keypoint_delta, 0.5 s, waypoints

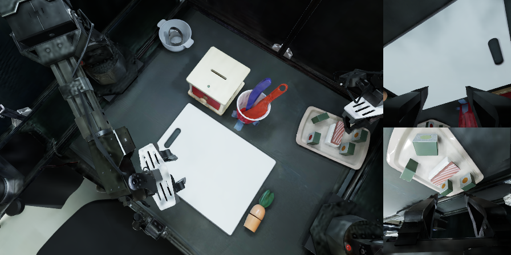R 482 607 148, 13 93 -34, 93 0 37, 50. L -46 583 24, 35 92 17, -41 -1 91, 51. Camera 703, -2 97 24, 100 2 0

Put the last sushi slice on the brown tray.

R564493449497501497506500500 L500500500498500504502500496
